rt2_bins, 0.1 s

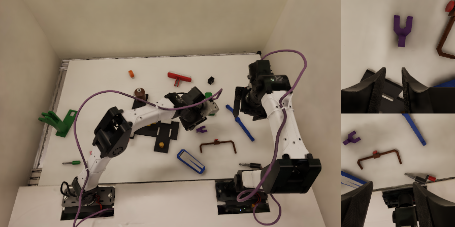R 238 -317 216, 31 -7 -95, -21 -98 0, 63. L 282 -126 63, 16 -44 -89, -94 -33 0, 25. Camera -169 -24 945, 51 -1 -86, -4 -100 -1

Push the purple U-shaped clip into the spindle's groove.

0 128 128 128 128 128 128 59 128 128 128 128 128 128 177
